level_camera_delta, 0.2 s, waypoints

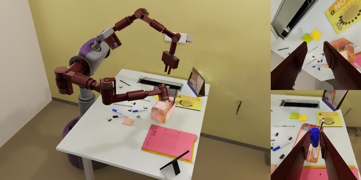R 246 1052 1470, 26 71 66, 94 -4 -33, 18. L 273 1022 1770, -13 99 1, 54 8 -84, 33. Camera 1279, 0 56 83, 100 0 0

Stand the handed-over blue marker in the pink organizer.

R502500502505500498496 L499500500500500500499
